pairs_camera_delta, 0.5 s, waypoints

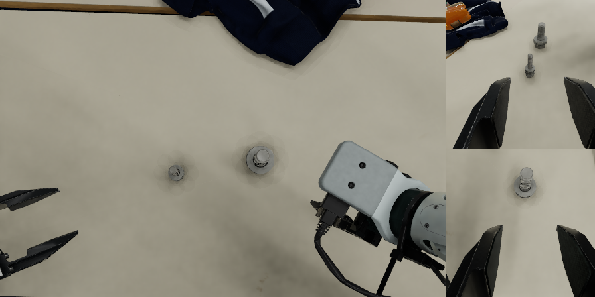R 117 40 559, -52 -19 83, 50 -86 11, 43. L -177 70 542, 85 -34 40, 42 90 -13, 43. Camera 683, 0 -13 -99

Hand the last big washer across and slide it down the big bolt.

done
